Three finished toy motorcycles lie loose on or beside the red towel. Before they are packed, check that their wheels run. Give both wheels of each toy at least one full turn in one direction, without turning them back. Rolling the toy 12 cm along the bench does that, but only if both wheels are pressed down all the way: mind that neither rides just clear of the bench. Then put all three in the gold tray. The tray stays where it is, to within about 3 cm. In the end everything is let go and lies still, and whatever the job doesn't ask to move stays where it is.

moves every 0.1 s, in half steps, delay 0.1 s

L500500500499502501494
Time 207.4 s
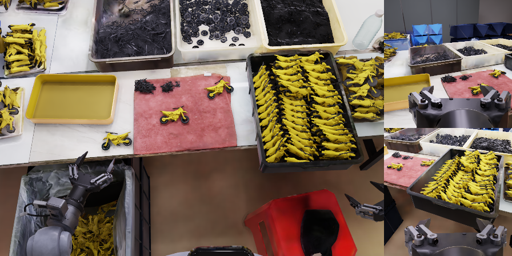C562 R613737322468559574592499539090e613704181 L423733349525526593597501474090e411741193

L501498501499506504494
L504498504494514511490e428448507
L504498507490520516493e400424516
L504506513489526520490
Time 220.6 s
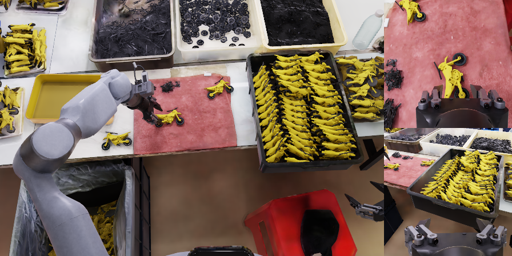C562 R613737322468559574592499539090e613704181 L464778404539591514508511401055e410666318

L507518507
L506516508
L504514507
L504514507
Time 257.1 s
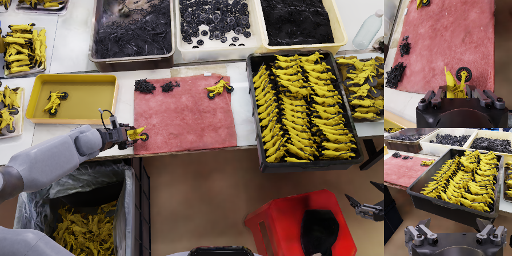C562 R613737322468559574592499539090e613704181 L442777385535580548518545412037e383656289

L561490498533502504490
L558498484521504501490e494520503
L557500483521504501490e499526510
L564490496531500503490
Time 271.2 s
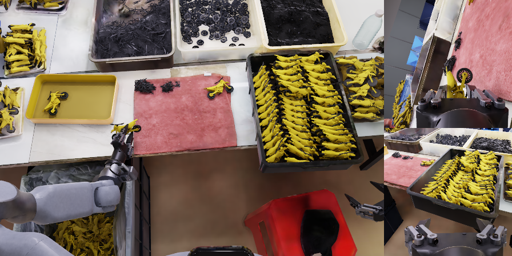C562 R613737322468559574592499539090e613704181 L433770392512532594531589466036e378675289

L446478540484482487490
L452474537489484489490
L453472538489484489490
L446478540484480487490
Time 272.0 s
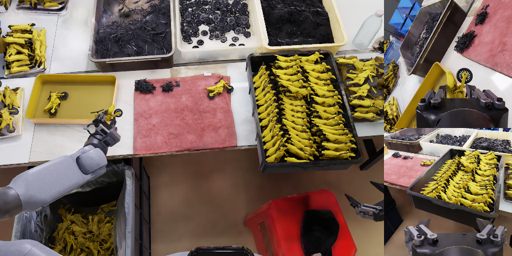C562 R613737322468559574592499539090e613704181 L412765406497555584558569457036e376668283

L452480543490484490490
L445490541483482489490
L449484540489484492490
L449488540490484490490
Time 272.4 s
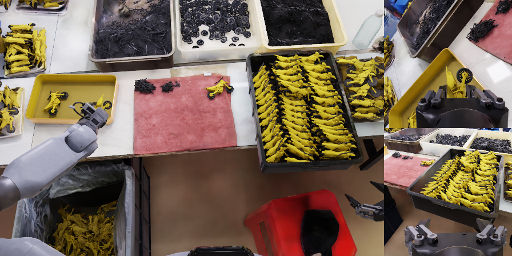C562 R613737322468559574592499539090e613704181 L404763412493563578567561457036e377667285

L442504538482482487490
L446498537486484492490
L448502538489484492490
L444520537484480487490
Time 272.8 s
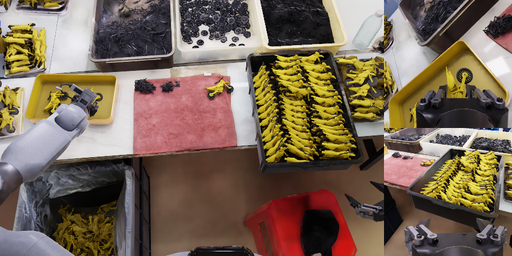C562 R613737322468559574592499539090e613704181 L395764419491572569576550459036e381665291

L445516535487482490490e538496549
L446520537487484490490e544500552
L441532534483484492490
L439532533486482494490
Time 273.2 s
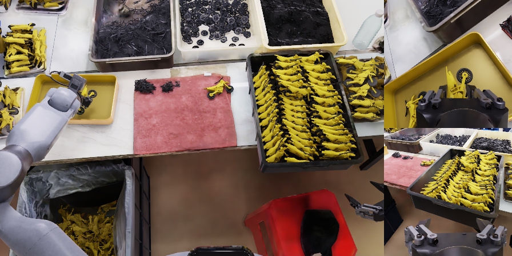C562 R613737322468559574592499539090e613704181 L386769426491580559585537463036e389667301

L451534527490486496490
L465532521493490496490
L469530514494492497490
L476520510497494497490
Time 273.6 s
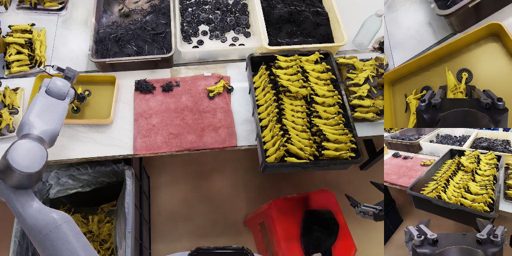C562 R613737322468559574592499539090e613704181 L379776430490585552590530468036e397673310

L486518506e520510517
L492518503e517504514
L493518499
L493514499
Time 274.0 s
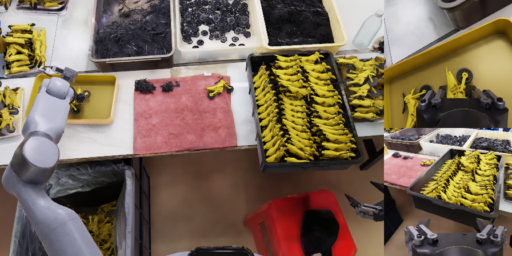C562 R613737322468559574592499539090e613704181 L377780432490585551591529469036e400676313

L496516499
L497510500
L497510500
L499510501
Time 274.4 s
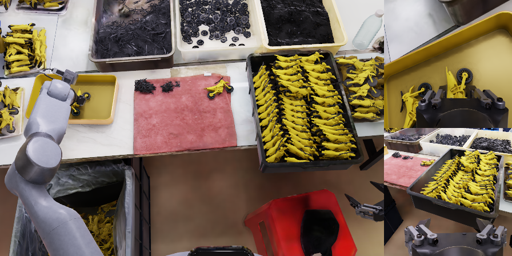C562 R613737322468559574592499539090e613704181 L376783431490586551591529469036e401678314

L500508500500500500516e510502507
L500502500500500500516e510498507
L499502499499500501514
hold
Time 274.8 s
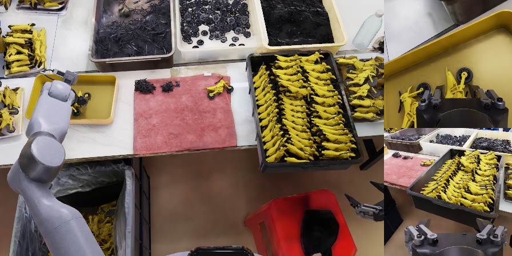C562 R613737322468559574592499539090e613704181 L376784432490586551591529470051e402678314

hold
hold
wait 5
L500494497
L501488493
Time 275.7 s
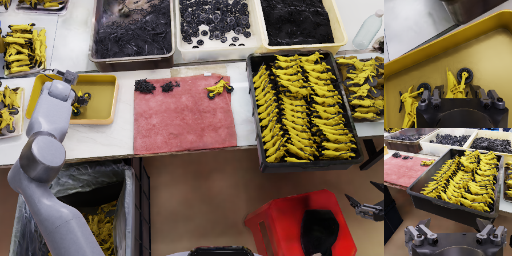C562 R613737322468559574592499539090e613704181 L376784431490586551591529470051e402678314

L508472489
L513460484500502500500
L540454491501508499500
L558454493501512499500
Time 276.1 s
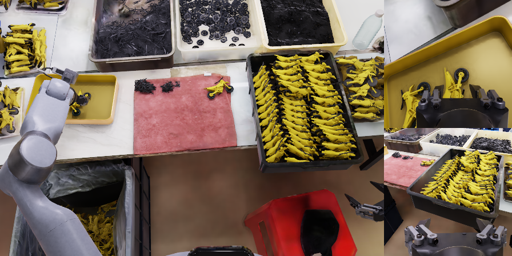C562 R613737322468559574592499539090e613704181 L379778429491586550591528468051e400672312

L572464498503514497500
L571472503503512497500e510462499
L565480503503512497500e516466504
L565478505503512500500
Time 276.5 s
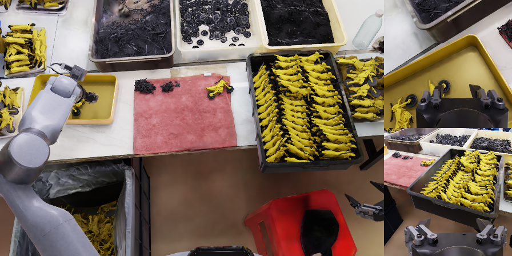C562 R613737322468559574592499539090e613704181 L393772429498585552588526461051e399664310

L565482503501512499500
L569482504503512497500
L574486505504514496500
L575492507503514497500
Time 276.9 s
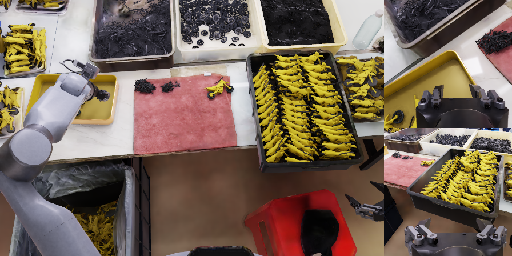C562 R613737322468559574592499539090e613704181 L408768430505584554584525453051e402660311

L576496505503514497500
L578498507503514497500
L574502505503514497500
L576504505503514497500
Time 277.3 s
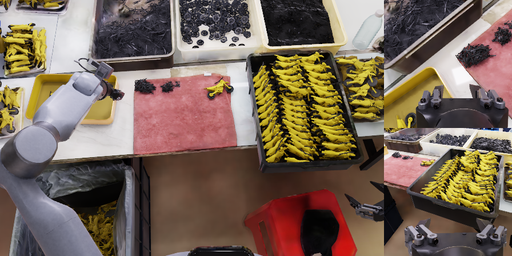C562 R613737322468559574592499539090e613704181 L421768431511583554581524446051e404659312

L550506501500508497500
L551506503501508496500
L564506504503512497500
L578506504503514497500
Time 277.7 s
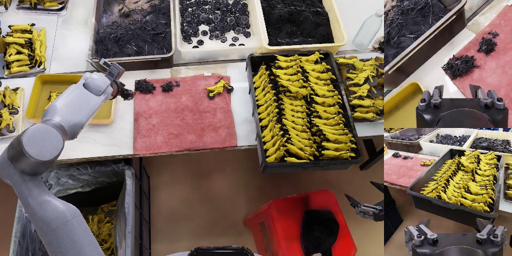C562 R613737322468559574592499539090e613704181 L433769431517583554577523441051e407659314

L555504501501510496500
L550504501501510496500
L562506503503512497500
L578506504503514497500
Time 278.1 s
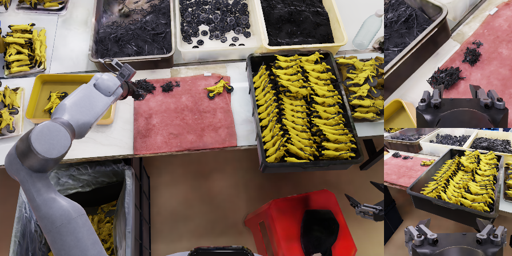C562 R613737322468559574592499539090e613704181 L445770432523581553573522435051e410661316

L551504503501508499500
L548504503500508497500
L561504507503512497500
L576504505504514496500
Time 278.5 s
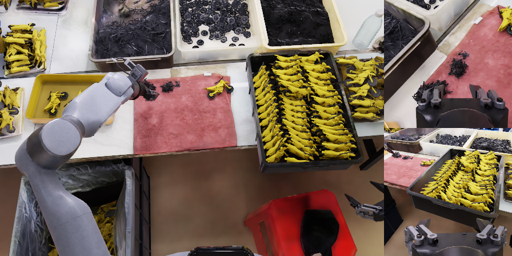C562 R613737322468559574592499539090e613704181 L459771433529580552567522429051e415662319

L550504501501508496500
L548504503500508497500
L561504507503512497500
L579504505504516496500
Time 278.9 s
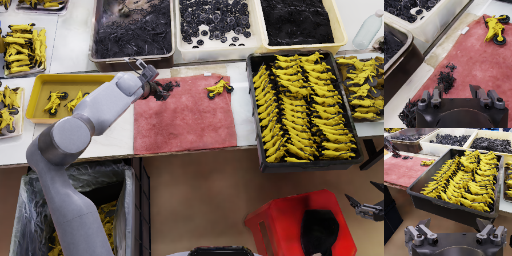C562 R613737322468559574592499539090e613704181 L471772433535579551562521424051e419664322

L548504503503508497500
L547502504501508499500
L561502507503510497500
L579504505503514494500e525528514
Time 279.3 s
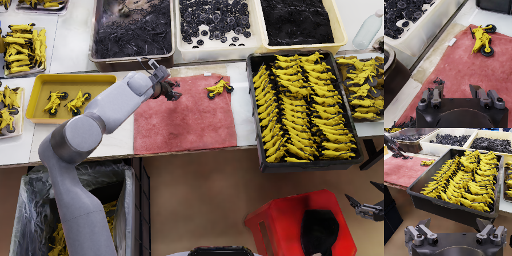C562 R613737322468559574592499539090e613704181 L481773434539578549558521421051e424667324

L548504503501510496500e511524508
L545502506503508497500
L561502507503510497500
L574504503501512496500
